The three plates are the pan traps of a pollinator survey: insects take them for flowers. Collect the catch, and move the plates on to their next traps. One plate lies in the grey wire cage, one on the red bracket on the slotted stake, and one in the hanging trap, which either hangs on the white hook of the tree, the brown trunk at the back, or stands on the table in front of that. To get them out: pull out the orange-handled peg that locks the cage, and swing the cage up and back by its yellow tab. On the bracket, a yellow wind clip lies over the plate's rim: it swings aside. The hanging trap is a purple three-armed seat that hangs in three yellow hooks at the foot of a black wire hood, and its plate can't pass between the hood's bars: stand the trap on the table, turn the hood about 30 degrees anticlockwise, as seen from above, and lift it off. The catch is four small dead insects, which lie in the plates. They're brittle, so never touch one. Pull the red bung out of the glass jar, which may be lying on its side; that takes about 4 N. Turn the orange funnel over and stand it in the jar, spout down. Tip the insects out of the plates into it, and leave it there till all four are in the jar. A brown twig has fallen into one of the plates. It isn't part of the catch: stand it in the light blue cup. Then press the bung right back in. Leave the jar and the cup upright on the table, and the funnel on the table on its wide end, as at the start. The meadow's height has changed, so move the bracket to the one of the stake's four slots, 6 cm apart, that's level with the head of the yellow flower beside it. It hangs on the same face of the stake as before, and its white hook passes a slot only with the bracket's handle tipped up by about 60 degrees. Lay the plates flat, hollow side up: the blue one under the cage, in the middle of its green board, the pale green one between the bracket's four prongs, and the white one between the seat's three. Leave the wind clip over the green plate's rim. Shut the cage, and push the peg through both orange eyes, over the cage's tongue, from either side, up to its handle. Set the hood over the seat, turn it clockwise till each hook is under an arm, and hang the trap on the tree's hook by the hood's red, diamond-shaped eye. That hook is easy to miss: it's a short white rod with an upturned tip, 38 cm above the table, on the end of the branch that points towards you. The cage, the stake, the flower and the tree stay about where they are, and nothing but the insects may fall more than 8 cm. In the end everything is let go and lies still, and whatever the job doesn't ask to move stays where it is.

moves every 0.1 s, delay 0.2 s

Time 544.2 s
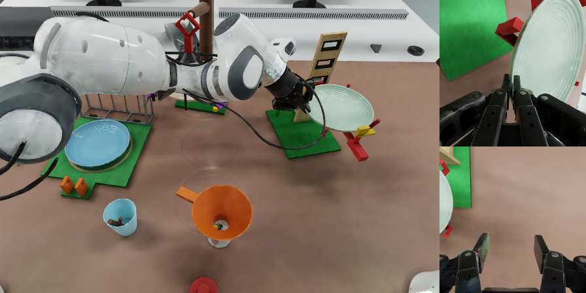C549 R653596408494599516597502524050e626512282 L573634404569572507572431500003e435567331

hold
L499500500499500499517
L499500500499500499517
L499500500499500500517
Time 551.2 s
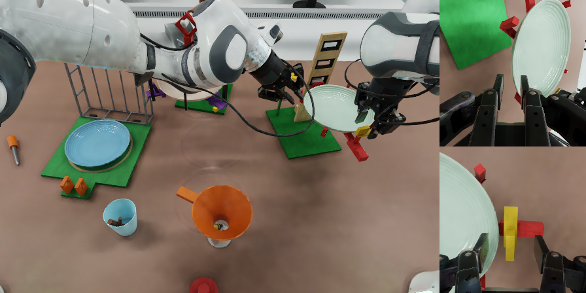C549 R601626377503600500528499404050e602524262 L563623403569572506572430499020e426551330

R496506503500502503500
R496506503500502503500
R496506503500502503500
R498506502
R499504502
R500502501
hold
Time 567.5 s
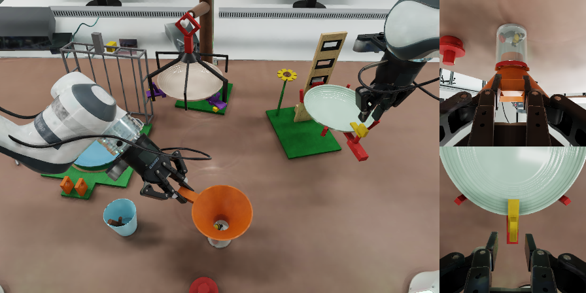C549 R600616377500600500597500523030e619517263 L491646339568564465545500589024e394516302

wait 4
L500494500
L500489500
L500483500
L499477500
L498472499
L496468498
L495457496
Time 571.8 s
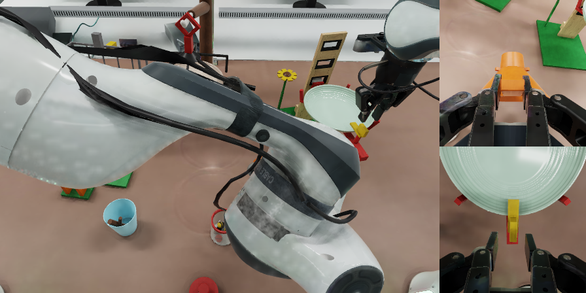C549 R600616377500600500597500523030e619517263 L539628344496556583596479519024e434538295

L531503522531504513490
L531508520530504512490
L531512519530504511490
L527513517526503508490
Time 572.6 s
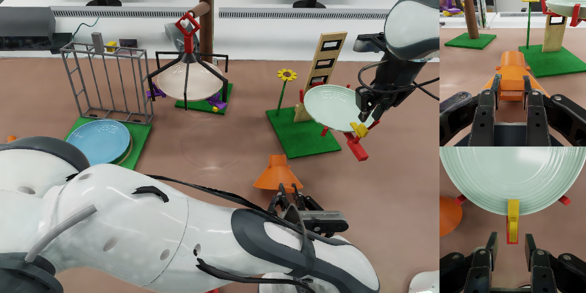C549 R600616377500600500597500523030e619517263 L552647348496516599600501504024e453571285

L508513503498500498490
L507516498493500498490
L507520492488500498490
L506525490484499498490
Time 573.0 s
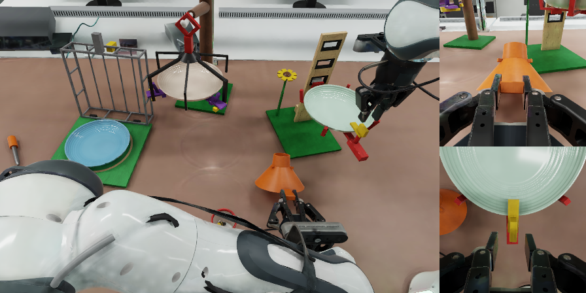C549 R600616377500600500597500523030e619517263 L553652346496513599600502504024e455579284

L505526490482499498490
L504527493481499498490
L504526496482499498490
L503517500487499498490
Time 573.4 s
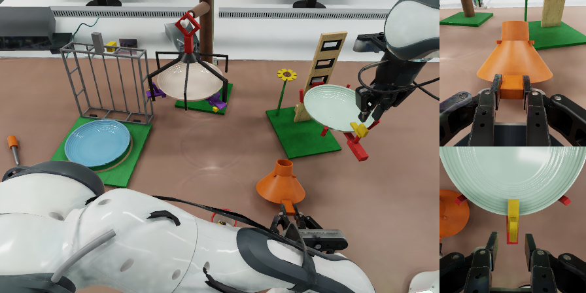C549 R600616377500600500597500523030e619517263 L554661340497528596600502503024e455579284

L502514503489499498490
L501512504490499498490
L500512504490499499490
L500511505491499499490
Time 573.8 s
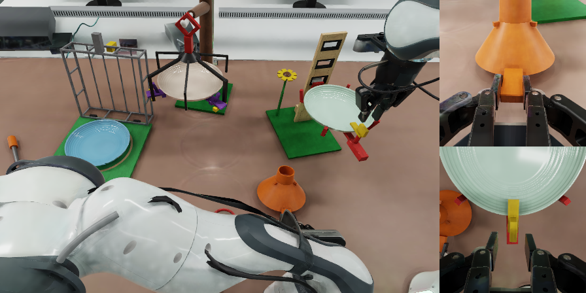C549 R600616377500600500597500523030e619517263 L555669337497541591600501503024e454579287

L499506506494499499490
L499505507495499500490
L498505507495499500490
L498506506495499500490
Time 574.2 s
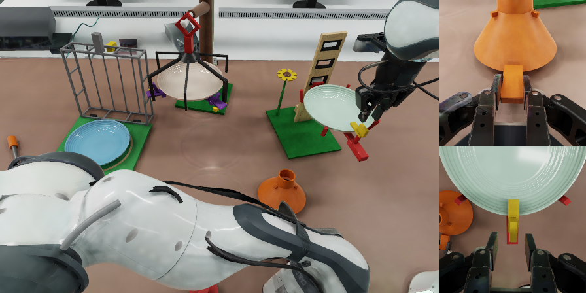C549 R600616377500600500597500523030e619517263 L555673336497548587600500503024e454579289

L498508506495499499490
L498508506495499499490
L497506507496499500490
L497503507
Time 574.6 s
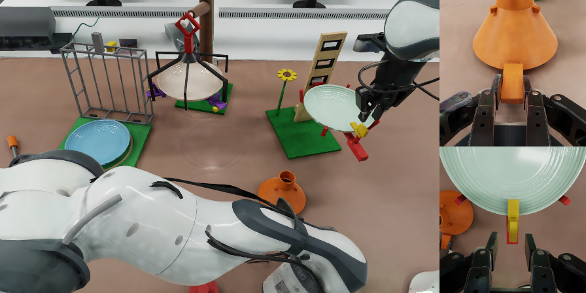C549 R600616377500600500597500523030e619517263 L556675336497552585600500503024e454579290

L497500508
L497499508
L497499508
L497499508
L497499508
L497499507
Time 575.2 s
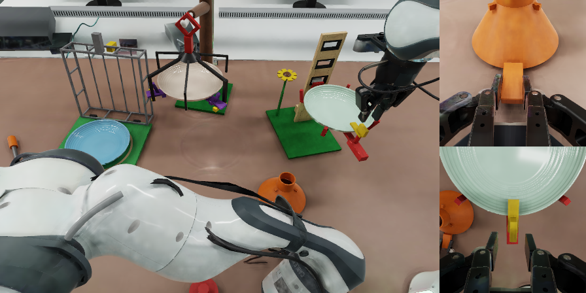C549 R600616377500600500597500523030e619517263 L556676336497554584600501503024e454579291

L497499506
L498499503
hold
L498499499
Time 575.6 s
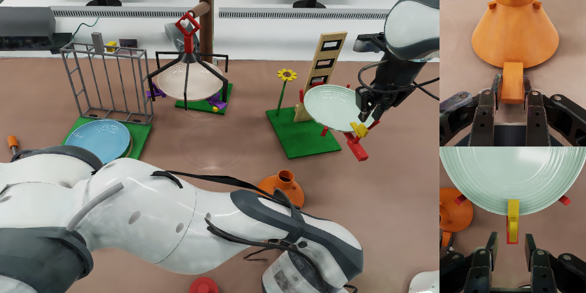C549 R600616377500600500597500523030e619517263 L555676338496555583600500504024e454579292

L499499498
L499499498
L499499498
L499499498
L499499498
L499499498
L499499498
L499499498
L499499498501501500526
L499499498501501500526
L499499499501501500526
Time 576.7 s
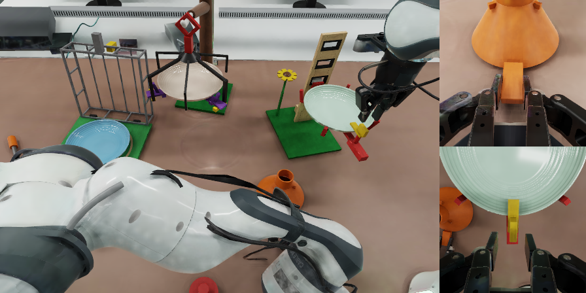C549 R600616377500600500597500523030e619517263 L555676338496555583600500504024e454578292

L500499499501501499518
L501498500501500499505
L502498500
L502498501
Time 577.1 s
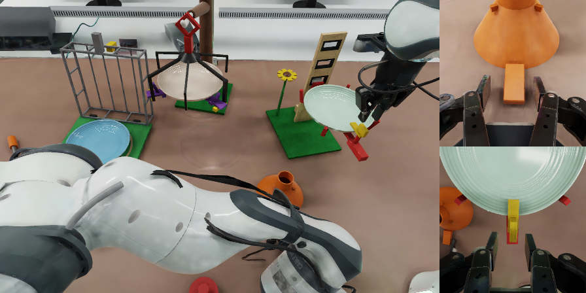C549 R600616377500600500597500523030e619517263 L554677338496555583600501504050e454578292

L502498501
L502498501
L502498501
L502498500
L502498500
L502498500
L502498500
L502498500
L502498500
L502498501
L501498501
L501498502
L501498503
L501498503
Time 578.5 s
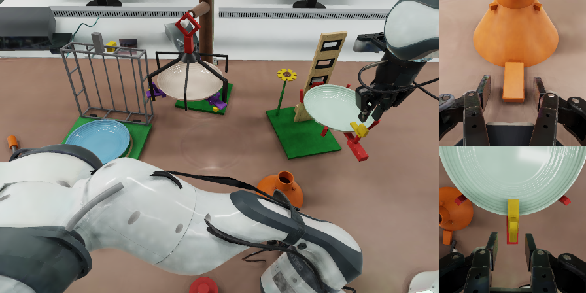C549 R600616377500600500597500523030e619517263 L555677337496555583600501504050e454578292

L501498503
L501498503
L501498503
L501498502
L501498501
L501498500
L501498500
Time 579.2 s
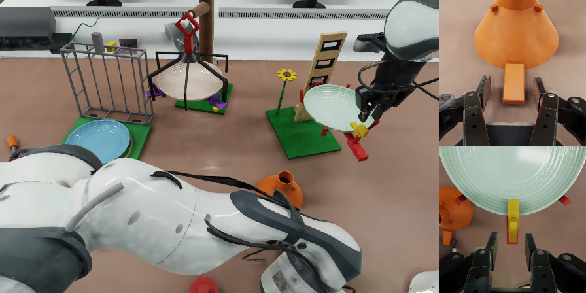C549 R600616377500600500597500523030e619517263 L554677338496555584600500504050e454578292

L501489497
L501480494
L501467490
L499456487
L487451491
L474450497
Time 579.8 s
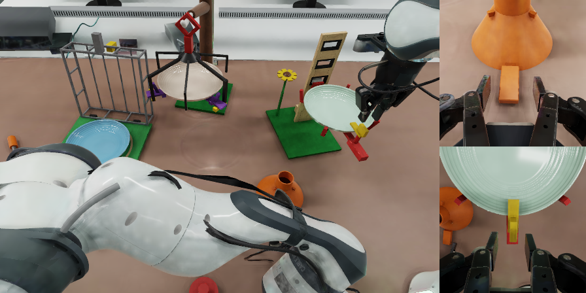C549 R600616377500600500597500523030e619517263 L557673336498554584600498503050e453576291

L470460501499499504500
R497500498500498500500 L462465508499499504500
R493500496500496501500 L456469514499499503500
R490499493500494501500 L451470517498499503500
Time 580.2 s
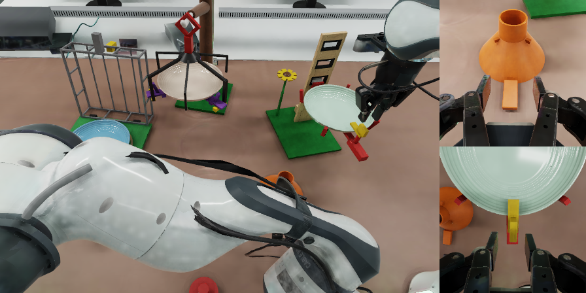C549 R600616377500600500597500523030e619517262 L555660335499554584600497503050e451565291

R490499493500495501500 L460478512
R485499488500492501500 L460476511
R481498484500488502500 L460475511
R477498480500485502500 L457472511
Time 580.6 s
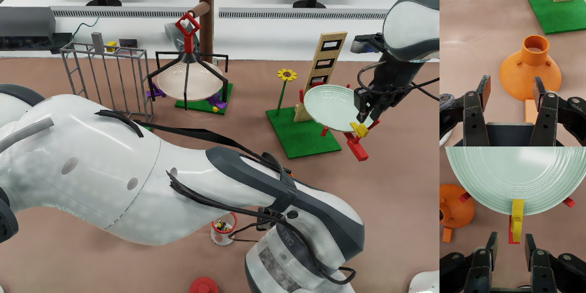C549 R599616377500600500596500528030e619518262 L545652340497553585600500504050e445553294

R482497482500489501500 L464477507
R482497480500488501500 L463475508
R480496479500487502500 L462474509
R477497476499484502500 L459472511
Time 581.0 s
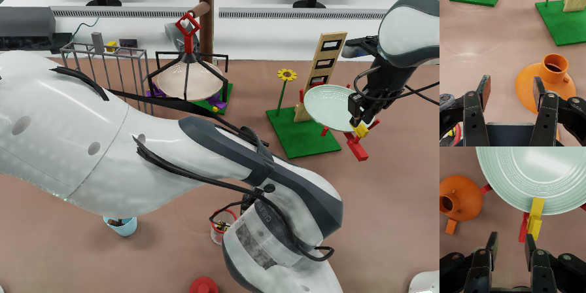C549 R594616374499600501592501539030e621518260 L537646344496553585600500504050e439544296

R482497480499488502500 L466477507
R482496479499487502500 L465475508
R481496479499486502500 L464473508
R478496476499484502500 L461471510
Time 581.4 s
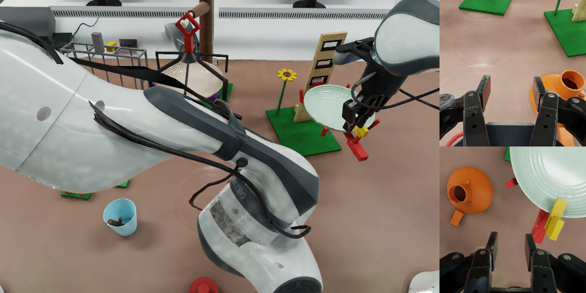C549 R587615369498600501585501552030e623519256 L527639349496553584600500505050e430535297

R483496480498488502500 L467475507
R482496479498488502505 L466474508
R481496478498486502505 L464472509
R478496476498484503500 L461470511
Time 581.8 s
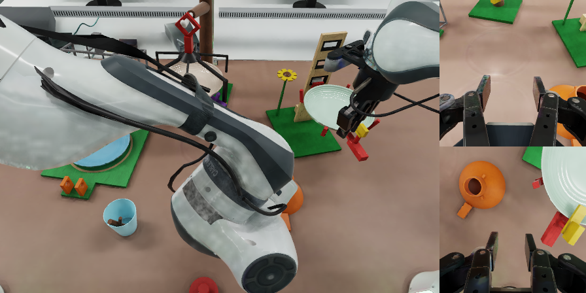C549 R582615364497600501577502563030e625520254 L518633354496554584600499505050e422528297

R482496480499488502500 L469474508499502502500
R482496479499487502500 L467472509499503502500
R481496478499486502500 L466471510499503503500
R479496476498484502500 L462469512499503503500
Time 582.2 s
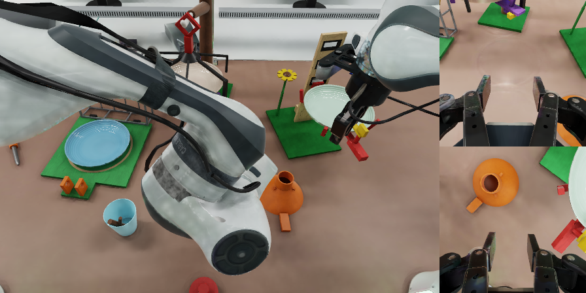C549 R576614360496600501568503574035e627520252 L509626358496554584600498506050e413522295

R483497480498488502500 L469473509499502503500
R482497479498487502500 L468472509499502503500
R481496479498486502500 L467470510499503503500
R478496477498484502500 L464469512498503503500
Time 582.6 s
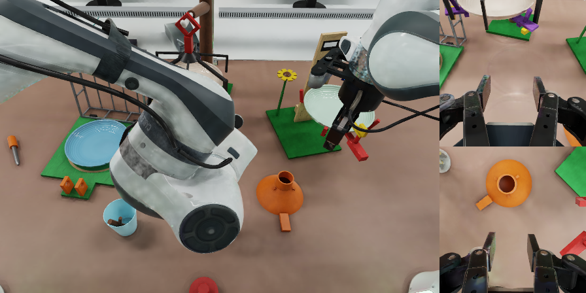C549 R571614355494600500557503582035e630520251 L500620362496554584600498506050e404517293

R482496480498488502500 L470473509498503503500
R480496480498487502500 L468471510499503503500
R478495479499486502500 L466470510499503503500
R475495478499484502500 L463468512499503503500
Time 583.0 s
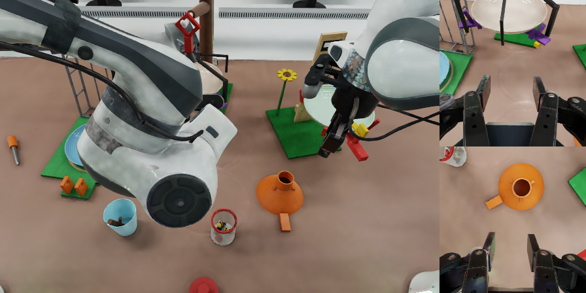C549 R566614350493600499545504589035e632520251 L492613366496554584600498506050e394514289

R479495482499487501500e510496506 L470473509499502502500
R477495482498487502500 L469472509500502502500
R474495481498485503500 L467471510500503503500
R472496480498483503500 L465469511500503503500
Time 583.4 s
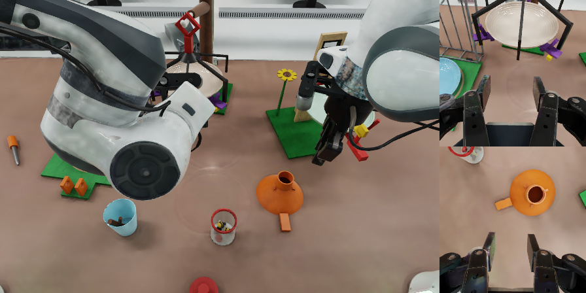C549 R561614345492600498532504595035e635520251 L483606371496555584600498506050e385511285

R465497477497480504505 L466470511500503503500
R460498474497477505505 L468470510500503502500
R455500472496475507506 L478478505500503503500
R453502471495474507500 L486485500500503503500
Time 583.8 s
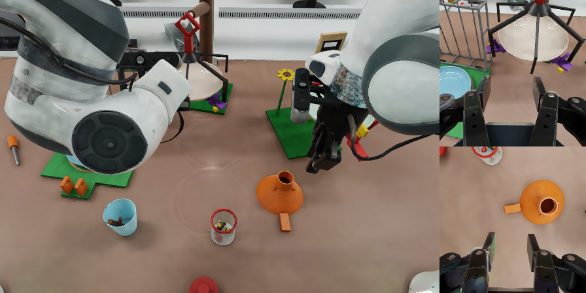C549 R555613339490600498515504599037e637520251 L474600375496554584600498506050e377511281

R453504470494473508500 L493491497500503503500
R453506470494473508500 L498494496499503503500
R453508470494473508500 L499494497499502503500
R454510470494474507500 L499493498500502503500
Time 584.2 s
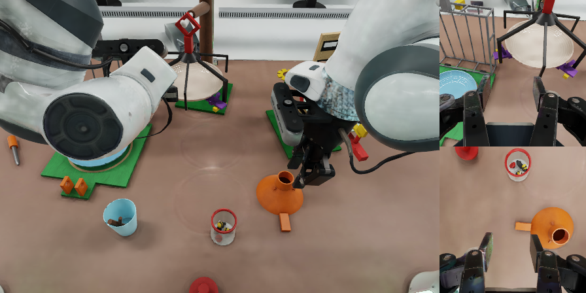C549 R545613331485599493488505599041e639518254 L470597376497554584600497506050e372511278

R453513470493474507500 L499493498500503503500
R453515469493474507500 L499492498500503503500
R453519470493474507500 L499492498500503503500
R453522470493474507500 L499492499500502503500
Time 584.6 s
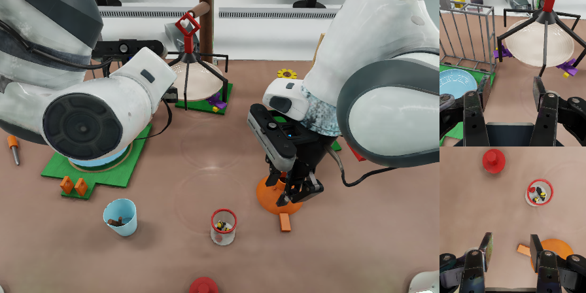C549 R534616322481597486461505592041e638516261 L470597376497555584600497506050e372511278

R463518477494481505500 L499492499500502503500
R464522478494483505505 L499492499500502503500
R464526477494483506505 L499492499500502503500
R466526477494484505505 L499492499500502503500
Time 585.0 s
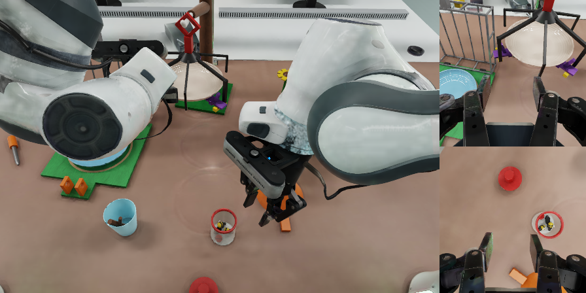C549 R525622315480596479440505580041e634513271 L470597376497555584600497506050e372511278

R467532477494484505500 L499492499500502503500
R467536477494484504500 L500493499
R466540477494484505500 L501495499
R471531481494488503500 L501497499
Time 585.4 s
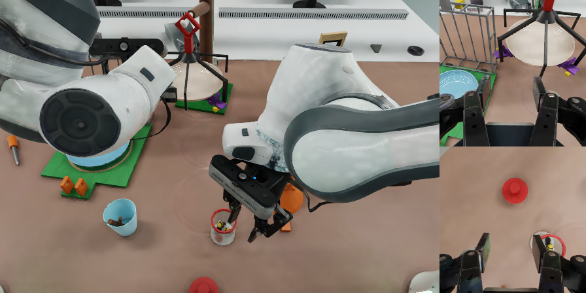C549 R519629310479594475428502569046e628512279 L470596376497555583600499505050e371511278

R472533481494488503500 L501499499
R472535481495488503500 L501499499
R471540480496487503500 L502499499
R476533483496490502500 L502499498
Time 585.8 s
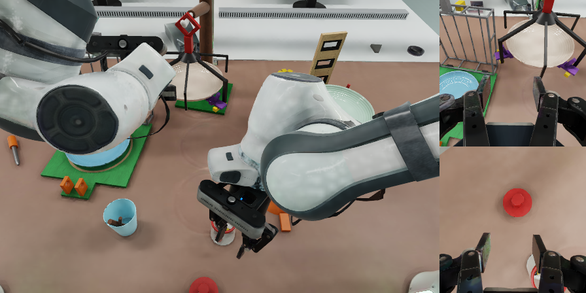C549 R513639305479593469419501559046e620513290 L469595376497555583600499504050e371511277

R478533484496491501500 L502499498
R480531486497493501500 L502499499
R481529486498494500500 L501499499
R483527486498495500500 L501499499
